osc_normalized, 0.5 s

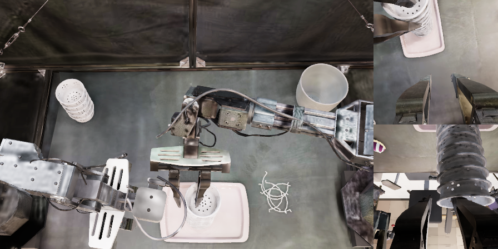R -20 15 218, -64 5 -77, -3 -100 -4, 26. L -47 117 238, -5 -34 -94, -99 14 1, 28. Camera -172 11 955, 40 1 -92, 0 -100 -1

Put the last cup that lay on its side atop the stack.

[0.037, -0.011, 0.232, 0.000, 0.000, 0.000, 0.13, 0.000, 0.000, 0.000, 0.000, 0.000, 0.000, 0.13]
